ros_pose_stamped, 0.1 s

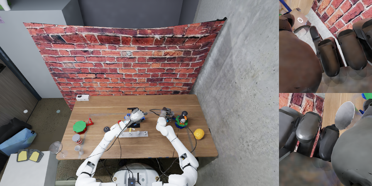R 678 -361 143, 24 -93 -27, -97 -24 -3, 60, tips -74 -129 230, -69 -202 231, -30 -140 134, -6 -137 140, 10 -146 127. L 571 -87 279, 51 -32 -80, 65 -47 60, 32, tips -60 150 218, -59 191 219, -28 154 120, -7 157 116, 12 162 110. Camera -71 -41 1339, 65 0 -76, -2 -100 -1
right_pose: {position: {x: 0.6781, y: -0.3609, z: 0.1427}, orientation: {x: 0.620, y: -0.498, z: 0.484, w: 0.365}}
right_gripper: {position: 0.0596}
right_thumb: {thumb_x: -0.0740, thumb_y: -0.1287, thumb_z: 0.2303}
right_index: {index_x: -0.0686, index_y: -0.2024, index_z: 0.2305}
right_middle: {middle_x: -0.0296, middle_y: -0.1395, middle_z: 0.1339}
right_ring: {ring_x: -0.0060, ring_y: -0.1371, ring_z: 0.1395}
right_little: {little_x: 0.0097, little_y: -0.1461, little_z: 0.1270}
left_pose: {position: {x: 0.5711, y: -0.0867, z: 0.2790}, orientation: {x: 0.841, y: 0.438, z: 0.157, w: 0.275}}
left_gripper: {position: 0.0318}
left_thumb: {thumb_x: -0.0595, thumb_y: 0.1498, thumb_z: 0.2182}
left_index: {index_x: -0.0588, index_y: 0.1914, index_z: 0.2188}
left_middle: {middle_x: -0.0282, middle_y: 0.1535, middle_z: 0.1196}
left_ring: {ring_x: -0.0075, ring_y: 0.1570, ring_z: 0.1163}
left_little: {little_x: 0.0118, little_y: 0.1616, little_z: 0.1101}

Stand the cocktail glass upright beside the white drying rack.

right_pose: {position: {x: 0.6710, y: -0.3283, z: 0.1507}, orientation: {x: 0.623, y: -0.496, z: 0.486, w: 0.361}}
right_gripper: {position: 0.0624}
right_thumb: {thumb_x: -0.0739, thumb_y: -0.1288, thumb_z: 0.2303}
right_index: {index_x: -0.0685, index_y: -0.2022, index_z: 0.2306}
right_middle: {middle_x: -0.0295, middle_y: -0.1395, middle_z: 0.1340}
right_little: {little_x: 0.0097, little_y: -0.1462, little_z: 0.1270}
left_pose: {position: {x: 0.5724, y: -0.0472, z: 0.2691}, orientation: {x: 0.823, y: 0.473, z: 0.170, w: 0.265}}
left_gripper: {position: 0.0338}
left_thumb: {thumb_x: -0.0596, thumb_y: 0.1500, thumb_z: 0.2182}
left_index: {index_x: -0.0585, index_y: 0.1905, index_z: 0.2187}
left_middle: {middle_x: -0.0282, middle_y: 0.1534, middle_z: 0.1198}
